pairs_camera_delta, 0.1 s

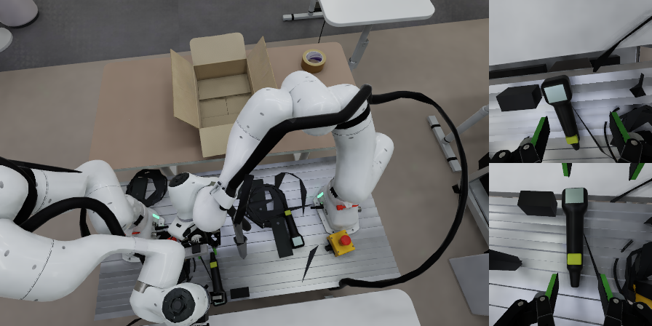R -137 332 975, 18 83 53, -97 24 -4, 55. L -132 452 886, 3 42 91, -100 10 -1, 78. Camera 977, -2 -43 -90

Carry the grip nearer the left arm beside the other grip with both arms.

R: position x=-1 y=+1 z=+1 grip=+1 | L: position x=+0 y=+1 z=+0 rotation rx=-0.2 ry=+0.1 rz=+0.0 grip=+1
